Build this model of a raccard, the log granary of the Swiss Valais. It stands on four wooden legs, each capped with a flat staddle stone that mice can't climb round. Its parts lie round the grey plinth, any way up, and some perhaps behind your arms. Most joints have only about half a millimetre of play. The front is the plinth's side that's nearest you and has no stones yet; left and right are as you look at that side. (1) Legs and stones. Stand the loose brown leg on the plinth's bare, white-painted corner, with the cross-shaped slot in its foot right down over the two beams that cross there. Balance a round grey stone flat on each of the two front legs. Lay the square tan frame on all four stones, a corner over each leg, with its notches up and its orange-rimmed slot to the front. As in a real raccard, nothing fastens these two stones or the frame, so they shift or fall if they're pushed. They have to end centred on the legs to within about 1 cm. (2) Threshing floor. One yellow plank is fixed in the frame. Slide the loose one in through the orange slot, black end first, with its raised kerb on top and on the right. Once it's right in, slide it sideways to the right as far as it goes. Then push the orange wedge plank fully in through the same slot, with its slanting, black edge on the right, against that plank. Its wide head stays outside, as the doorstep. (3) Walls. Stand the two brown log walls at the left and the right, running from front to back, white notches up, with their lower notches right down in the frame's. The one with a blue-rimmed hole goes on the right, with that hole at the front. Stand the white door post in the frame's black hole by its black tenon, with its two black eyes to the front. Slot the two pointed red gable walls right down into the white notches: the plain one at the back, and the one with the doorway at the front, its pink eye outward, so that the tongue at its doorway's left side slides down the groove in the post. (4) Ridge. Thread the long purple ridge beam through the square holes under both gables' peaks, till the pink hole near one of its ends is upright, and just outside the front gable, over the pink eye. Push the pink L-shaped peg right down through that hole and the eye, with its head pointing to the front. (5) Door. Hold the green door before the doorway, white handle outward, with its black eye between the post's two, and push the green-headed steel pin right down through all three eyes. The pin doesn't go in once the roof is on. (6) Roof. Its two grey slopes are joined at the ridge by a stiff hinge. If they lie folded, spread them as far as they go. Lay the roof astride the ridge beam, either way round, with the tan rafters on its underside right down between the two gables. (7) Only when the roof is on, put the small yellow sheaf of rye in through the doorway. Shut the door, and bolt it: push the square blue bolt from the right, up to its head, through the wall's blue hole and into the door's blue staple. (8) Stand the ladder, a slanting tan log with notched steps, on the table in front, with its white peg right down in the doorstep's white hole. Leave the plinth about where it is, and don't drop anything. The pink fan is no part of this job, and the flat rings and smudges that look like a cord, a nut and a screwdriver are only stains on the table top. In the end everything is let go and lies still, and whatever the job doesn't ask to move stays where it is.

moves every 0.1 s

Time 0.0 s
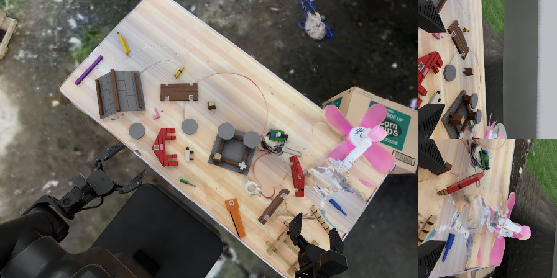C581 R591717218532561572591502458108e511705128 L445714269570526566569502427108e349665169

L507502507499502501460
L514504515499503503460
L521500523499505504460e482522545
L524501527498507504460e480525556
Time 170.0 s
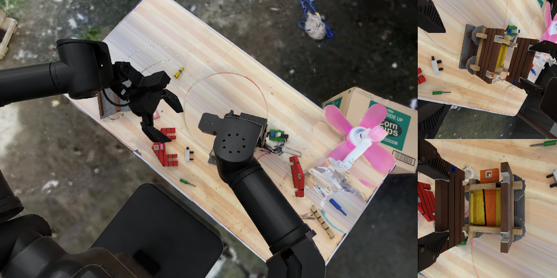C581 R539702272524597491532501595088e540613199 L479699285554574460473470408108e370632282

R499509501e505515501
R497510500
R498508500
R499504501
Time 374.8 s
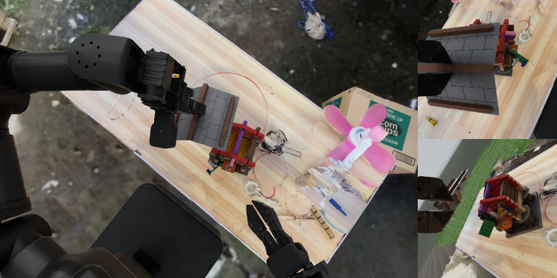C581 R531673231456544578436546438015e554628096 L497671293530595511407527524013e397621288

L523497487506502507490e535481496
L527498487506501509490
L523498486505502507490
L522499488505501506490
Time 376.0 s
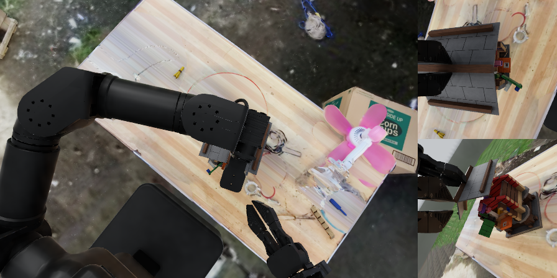C581 R531673231456544578436546438015e554628096 L524681278509597524406501533013e438613277

L508514496e509500494
L505507499
L503505501
L502507500
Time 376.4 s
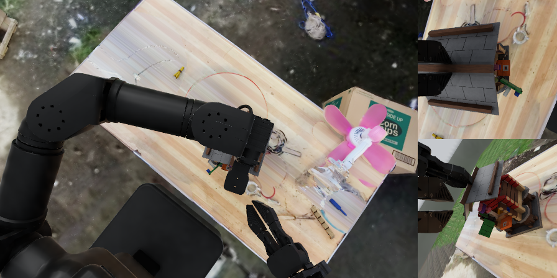C581 R531673231456544578436546438015e554628096 L526685277509597524406500534013e441613275

L501508500
L500507499
L500506499
L500506500
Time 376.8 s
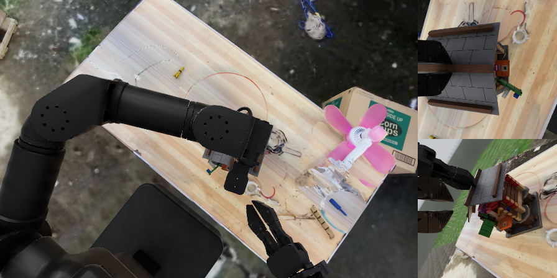C581 R531673231456544578436546438015e554628096 L527688277509597524406500534013e441615275

L500505500
L500503499
hold
hold
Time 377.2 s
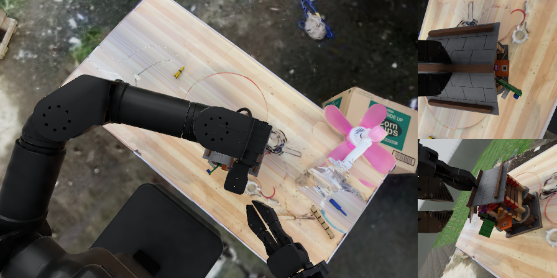C581 R531673231456544578436546438015e554628096 L527689277509597524406500534013e441615276

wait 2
L501500500
L502501500
hold
L500503501
L500505501
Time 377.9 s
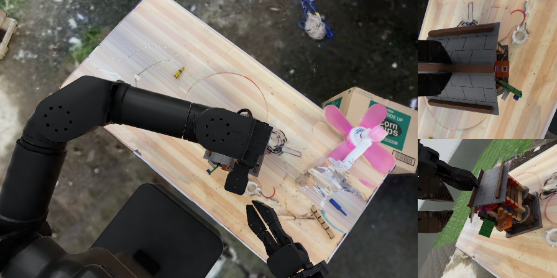C581 R531673231456544578436546438015e554628096 L527690277509596525406500534013e442616275

L500505500
L500504500e501508502
L500503500e501509502
L499503499
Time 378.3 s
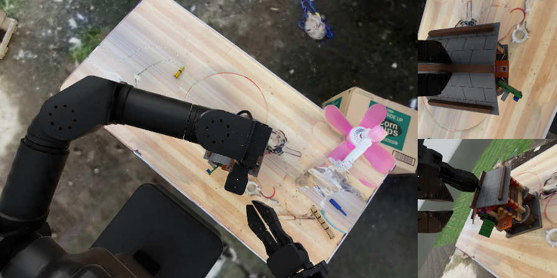C581 R531673231456544578436546438015e554628096 L527692277509596525406500534013e442618276

L499503500
L499504501
L500504501
L499504501
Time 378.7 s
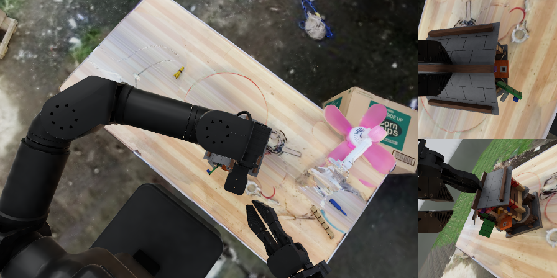C581 R531673231456544578436546438015e554628096 L527693277509596525406500534013e442619276

L499503501
L499503501
L499502501
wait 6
R498500492494500501508 L499501500500500501527
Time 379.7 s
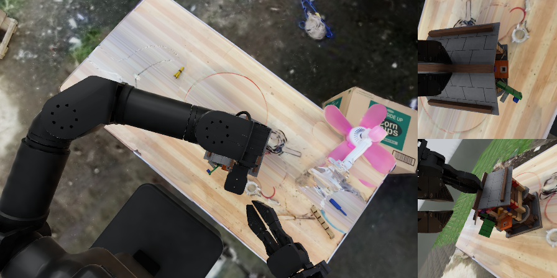C581 R531673230456545577435544438016e554628096 L527694277509596525406500534015e442619276

R496501484488500501508 L499501500500500501527
R496498482486500500506 L500500500500500501522
R496497482484501501500 L501499499500500500508
R496497483483501501500 L500496498
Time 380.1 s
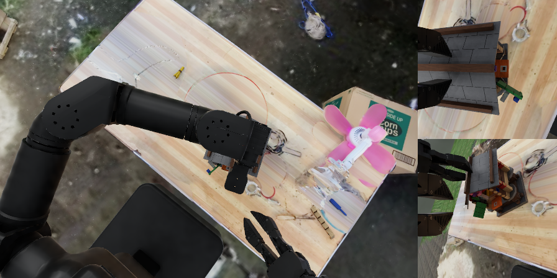C581 R530674222455562565434526430022e554627096 L527694277508597525406500534038e442619276

R495496484484500501500 L499493497
R495496484484500501500 L499486497
R495497484483500501500 L500480497
R494496484486500500500 L500475495
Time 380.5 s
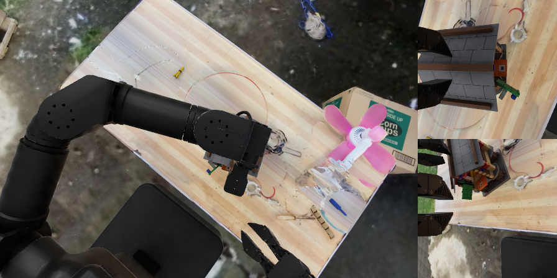C581 R528675213455575547433506426022e559628103 L526690275508597524406499533038e441617276

R495496485488500500500 L499472494
R497498491493499500500 L495476500501501500500
R499497500 L491482506
R501499501 L485496515501502499500
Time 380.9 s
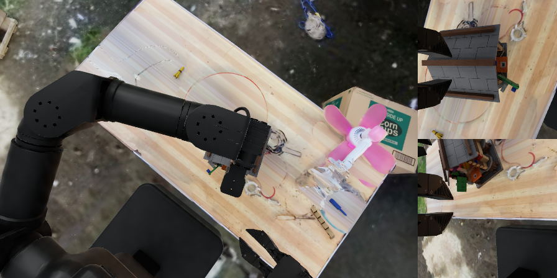C581 R527674210454579540433499425022e561629107 L524683276508597525406499534038e439614276

L481507522501502499500
L479512524501502500500
L480514523501502499500
L480515523501502499500
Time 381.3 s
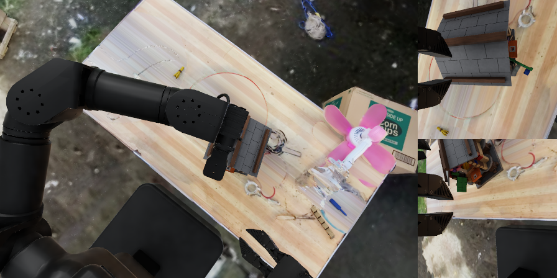C581 R527674210454579540433499425022e561629107 L515688287511596527407500537038e429615282

L479515523501502500500e480498507
L480514523501503500500e481497506
L479512526502503500500
L480512525502502499500
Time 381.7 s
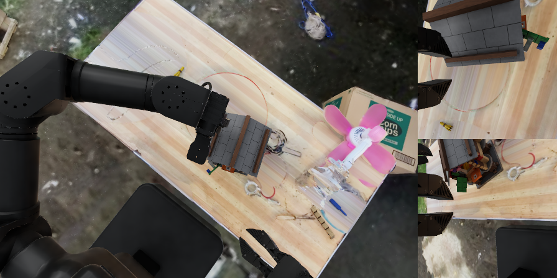C581 R527674210454579540433499425022e561629107 L507694297513595528409500541038e420616285

L480513524502502499500
L480515524501503500500
L480515523501503500500
L480514524501502499500
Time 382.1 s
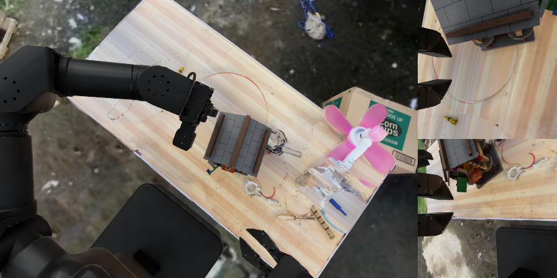C581 R527674210454579540433500425022e561629107 L499700307515594530410501545038e413619287

L479515524501502499500
L480515524501503500500
L480515524501503500500e487501501
L479514526502502499500e487500501
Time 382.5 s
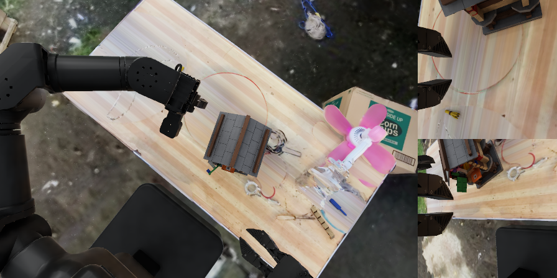C581 R527674210454579540433500425022e561629107 L491708316518594530413501549038e406621288

L479512527502502500500
L480512526502502500500
L480513526502502499500
L479515524
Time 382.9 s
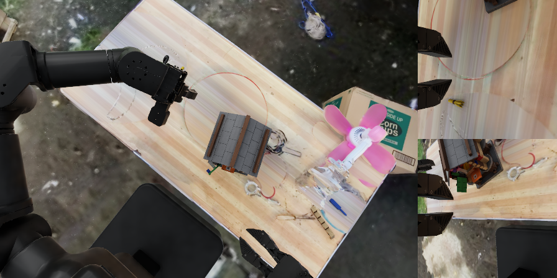C581 R527674210454579540433500425022e561629107 L482713327520593532415500552038e401623289

L480515525501501500500
L480515526502502499500
L479515525501502499500
L479515525
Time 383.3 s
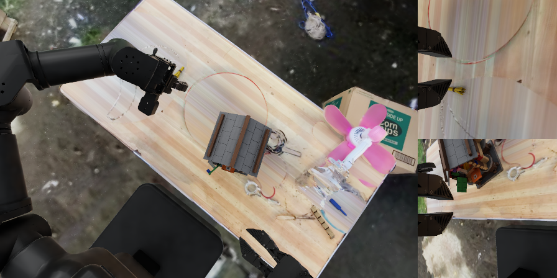C581 R527674210454579540433500425022e561629107 L475720337523592533417501555038e397626289

L480515526501501500500
L480514524
L487508514500500500500
L492507512501501500500
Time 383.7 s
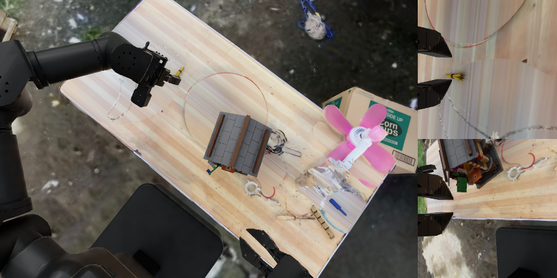C581 R527674210454579540433500425022e561629107 L468725345524591534418500557038e396628289

L493510513
L492511512
L495508509
L497505507
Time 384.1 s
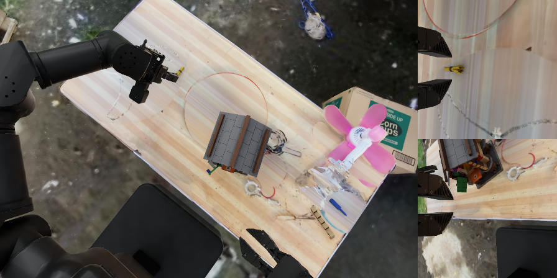C581 R527674210454579540433500425022e561629107 L466729349524591534418500557038e397629289

L500505505
L502505503
L503505502
L502506503
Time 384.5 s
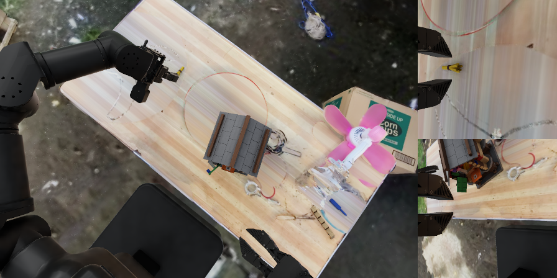C581 R527674210454579540433500425022e561629107 L466731350524591534418500557038e399631289

L503506504
L502504503
L502501502
L502499501
